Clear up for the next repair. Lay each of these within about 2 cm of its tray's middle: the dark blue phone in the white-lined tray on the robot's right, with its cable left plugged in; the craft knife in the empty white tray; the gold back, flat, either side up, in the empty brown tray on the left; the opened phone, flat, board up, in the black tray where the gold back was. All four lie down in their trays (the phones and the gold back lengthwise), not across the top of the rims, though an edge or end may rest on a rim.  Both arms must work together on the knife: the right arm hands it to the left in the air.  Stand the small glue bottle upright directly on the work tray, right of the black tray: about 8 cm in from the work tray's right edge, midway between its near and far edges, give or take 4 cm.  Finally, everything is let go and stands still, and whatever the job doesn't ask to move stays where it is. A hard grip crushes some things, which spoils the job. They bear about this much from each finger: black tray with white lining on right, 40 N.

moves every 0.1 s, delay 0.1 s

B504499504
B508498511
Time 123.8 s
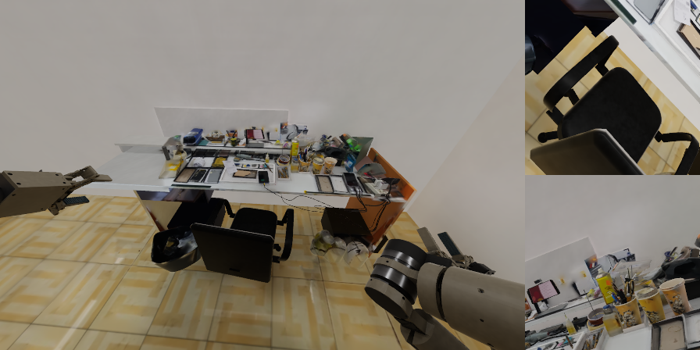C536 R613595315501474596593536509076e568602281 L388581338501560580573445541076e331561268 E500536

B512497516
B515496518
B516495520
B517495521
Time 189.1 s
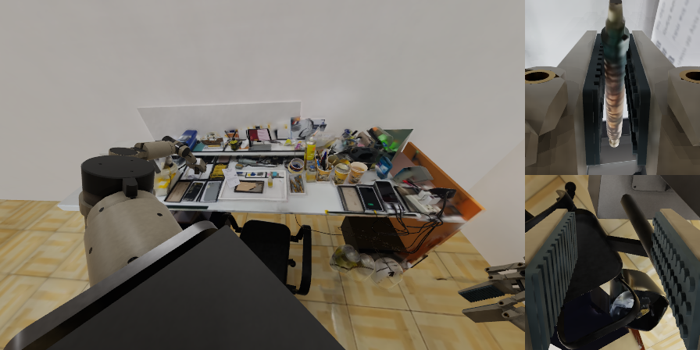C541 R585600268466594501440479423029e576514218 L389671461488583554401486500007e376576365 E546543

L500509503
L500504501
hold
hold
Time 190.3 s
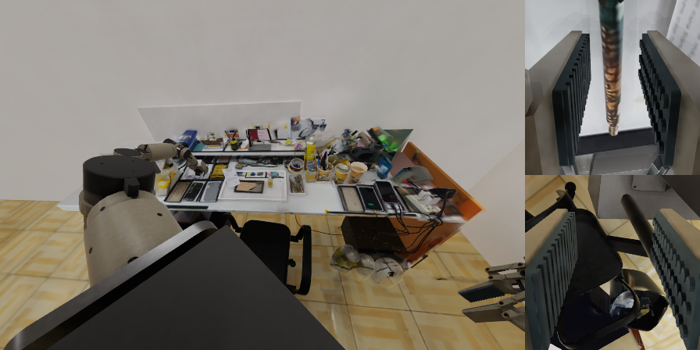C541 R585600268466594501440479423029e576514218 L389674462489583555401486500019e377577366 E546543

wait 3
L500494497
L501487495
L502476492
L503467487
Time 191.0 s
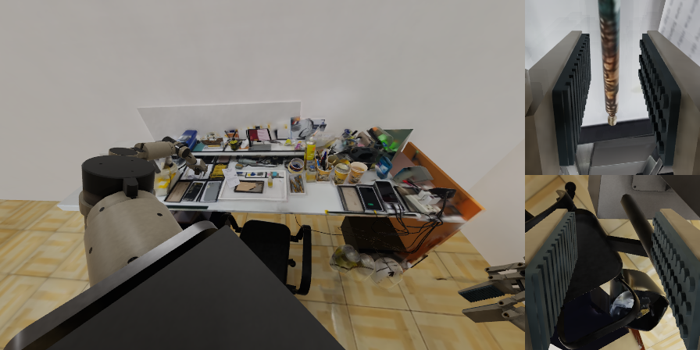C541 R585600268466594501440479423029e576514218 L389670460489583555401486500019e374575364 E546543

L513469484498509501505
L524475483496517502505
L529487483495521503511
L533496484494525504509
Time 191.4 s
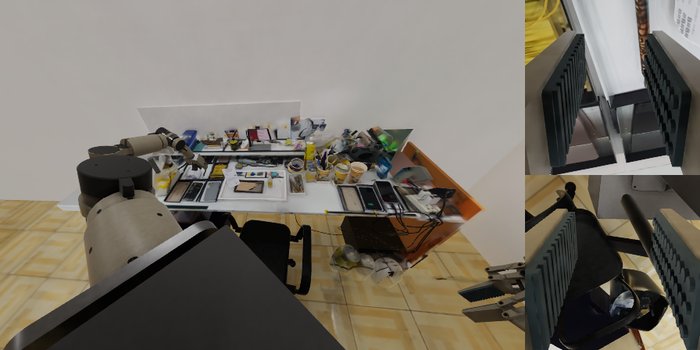C541 R585600268466594501440479423029e576514218 L397659452496585552403484520024e368570360 E546543

L533499485493525504512
L534500485493525503508
L534499485494525503512
L534499485494524503508
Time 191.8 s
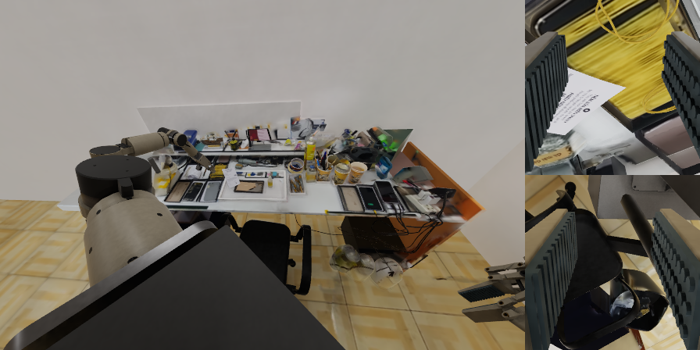C541 R585600268466594501440479423029e576514218 L412658445510591541420483558039e369571361 E546543

L535500485494525503512
L534500485494525503508
L534499485493525504512
L535499485493525504508
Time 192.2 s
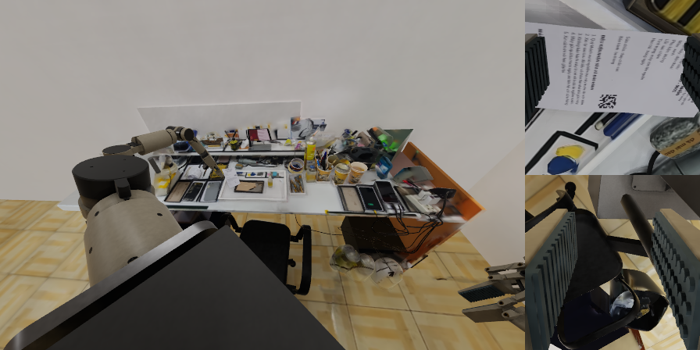C541 R585600268466594501440479423029e576514218 L427658437518595525451487586053e376574366 E546543

L536499485494525503512
L535499485494525503508
L531499487494523503511
L528499488495520502507
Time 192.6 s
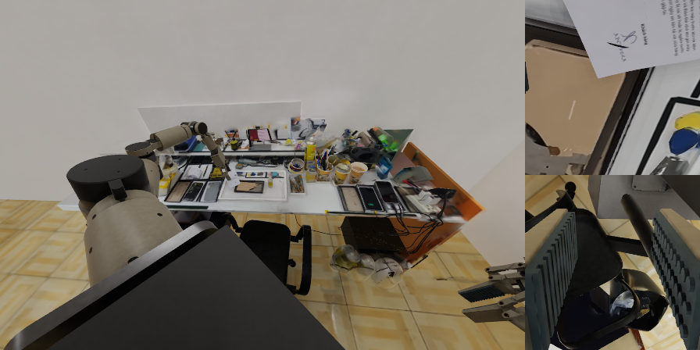C541 R585600268466594501440479423029e576514218 L440658431519598509484494599065e387576372 E546543

L522499491497515502507
L516499494498511501500
L508500497498505500500
hold
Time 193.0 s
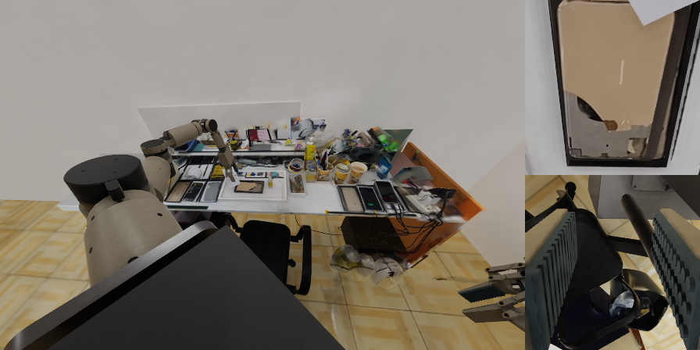C541 R585600268466594501440479423029e576514218 L450658427517598499509500600073e397576377 E546543

hold
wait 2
L503506500499501501500
L506512500499502502500
L511521499497503502500
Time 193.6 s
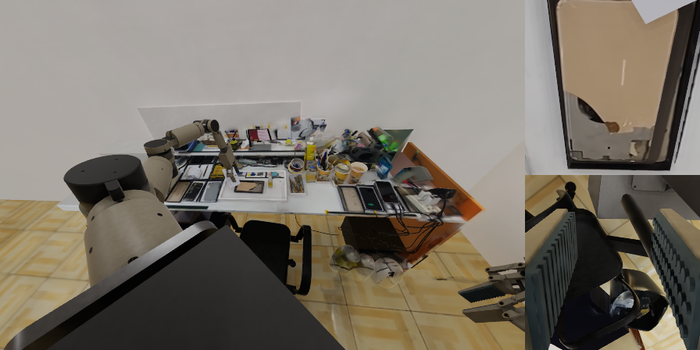C541 R585600268466594501440479423029e576514218 L451660427516599497510501599074e401577378 E546543

L514528498496504502500
L512523498497503502500
L509516499498502502500
L504508499
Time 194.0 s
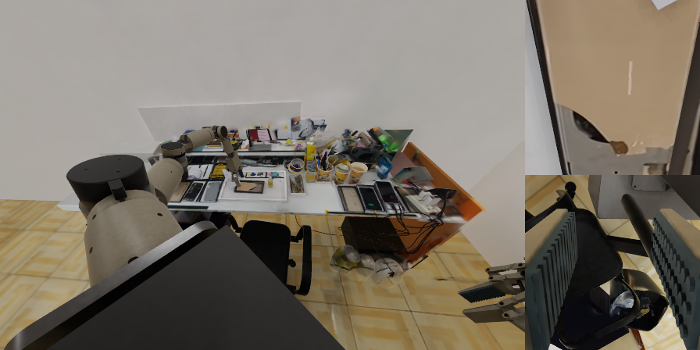C541 R585600268466594501440479423029e576514218 L456670426513599492515506599074e411581379 E546543

L501502499
hold
hold
L500504500
L501509500
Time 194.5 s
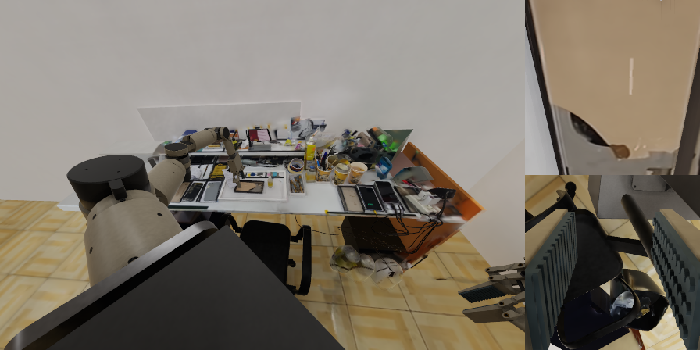C541 R585600268466594501440479423029e576514218 L457671426513599492516506599074e414582379 E546543

L501511500499500500500
L501512499
L502510499
L501508500
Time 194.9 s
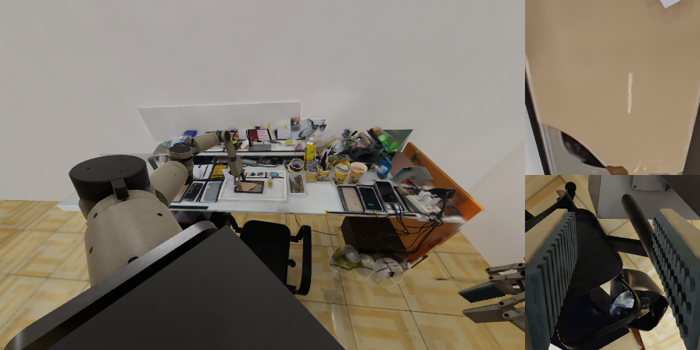C541 R585600268466594501440479423029e576514218 L458676426513599491516507599074e417585379 E546543

L501507500
L501507499
L500504499
hold
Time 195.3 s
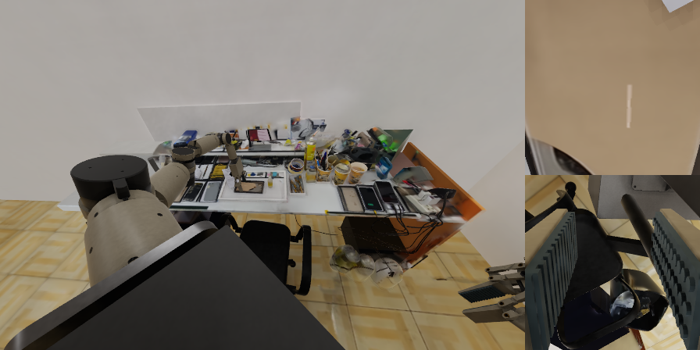C541 R585600268466594501440479423029e576514218 L458678426513599491516507599075e418586378 E546543

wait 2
L500500500
L500499500
L500499500499500500493
L500499501500500500493
L500499501500500500491
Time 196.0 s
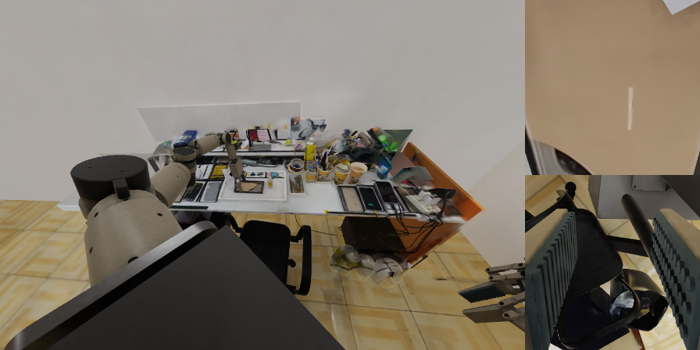C541 R585600268466594501440479423029e576514218 L458678426513599490516508598074e419587378 E546543

L499498500500500500491
L500499500500500500488
L500499501500500500489
L500500501500500500488
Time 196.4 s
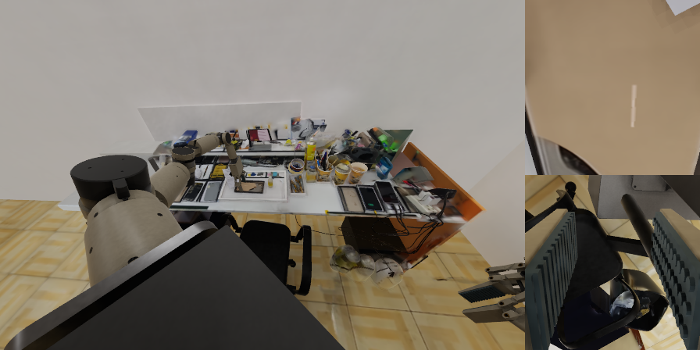C541 R585600268466594501440479423029e576514218 L458678426513599490515508599069e418586378 E546543

L500500500500500500488
L500500500500501500489
hold
hold
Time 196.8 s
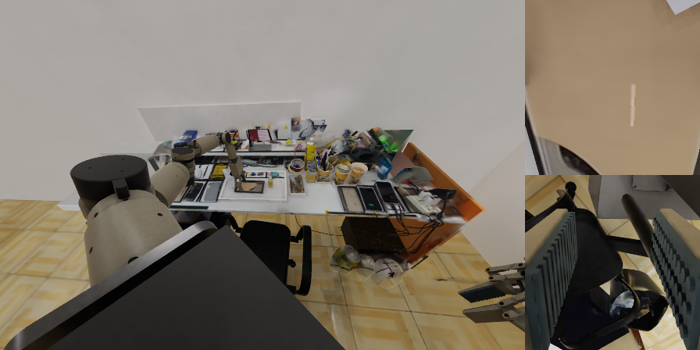C541 R585600268466594501440479423029e576514218 L458678426513599491516507599067e418586378 E546543

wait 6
L500496500
L500492500
L500491497
L500491494
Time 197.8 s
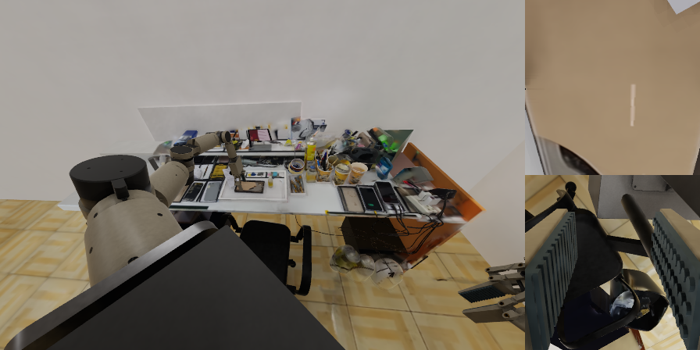C541 R585600268466594501440479423029e576514218 L458676426513599491516507598067e416585379 E546543

L499492485
L498494476
L489495476499496501490
L483495477499491501490
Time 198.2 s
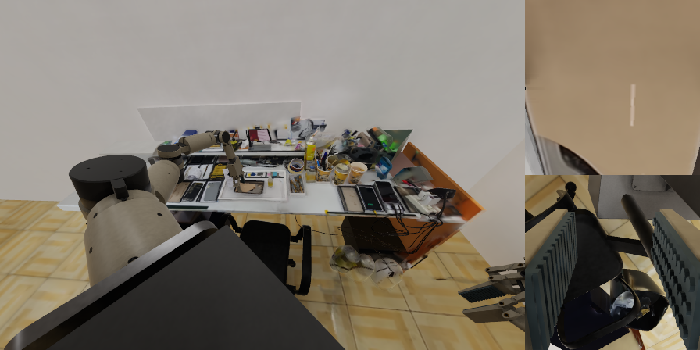C541 R585600268466594501440479423029e576514218 L457672418513599491514507599067e405582378 E546543

L472496485500485500490
L462496492500480500490
L459496493500478500490
L458496494500478500490
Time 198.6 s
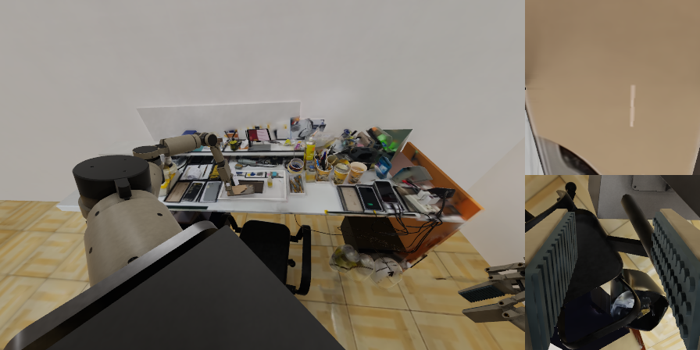C541 R585600268466594501440479423029e576514218 L444670412515599495488507599067e388579372 E546543

L458497494499478501490
L458497495499478501490
L458497495499478500490
L458498495499478500490
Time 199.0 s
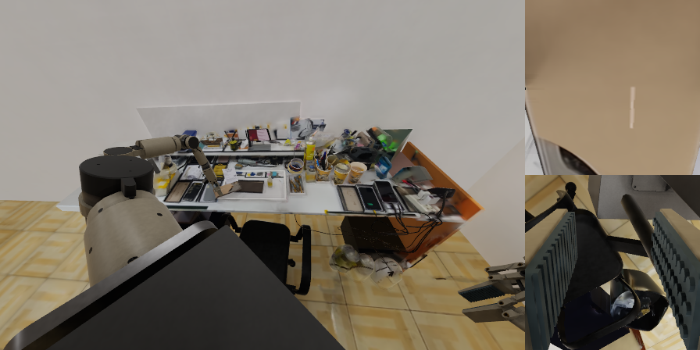C541 R585600268466594501440479423029e576514218 L428669410516599499459507591067e374575364 E546543

L456499496500478501490
L455500497499478501490
L454502498499478501490
L454503499500478501490
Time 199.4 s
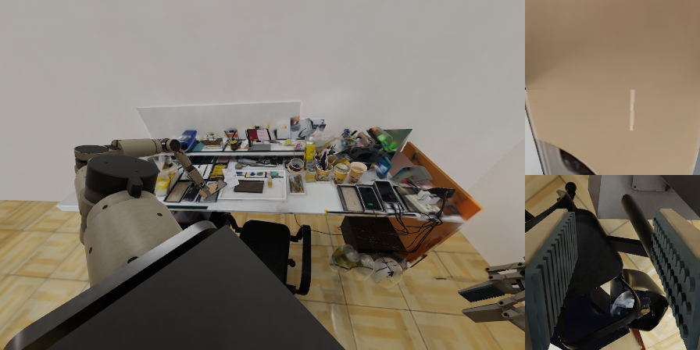C541 R585600268466594501440479423029e576514218 L410668408515599504430508571067e363567355 E546543

L452505499499478500490
L451506501499478500490
L450507502499478501490
L450508502499478501490
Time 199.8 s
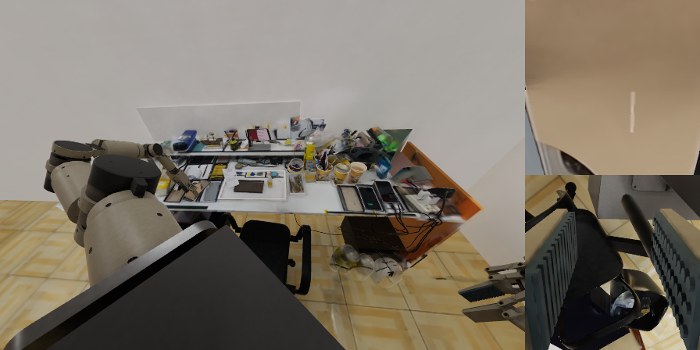C541 R585600268466594501440479423029e576514218 L387670408513599509408508538067e358559348 E546543

L456507503499481501490
L462506504499484501490
L470506505500491500490
L477505506500497500490
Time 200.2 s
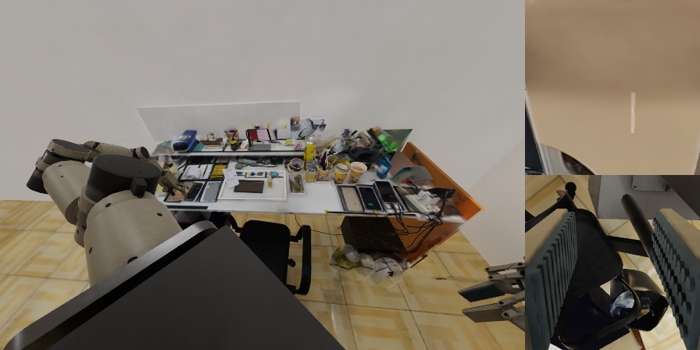C541 R585600268466594501440479423029e576514218 L369673409509599511401508512067e357558347 E546543

L481505508
L483505508
L489506506
L494507504
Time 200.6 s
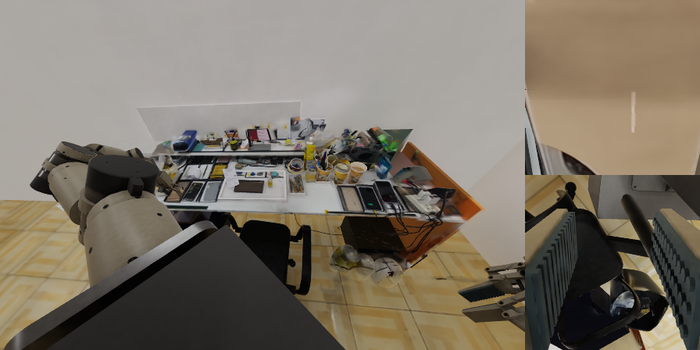C541 R585600268466594501440479423029e576514218 L361675412509599511401508510067e358561349 E546543

L497504503
L500501502
hold
hold
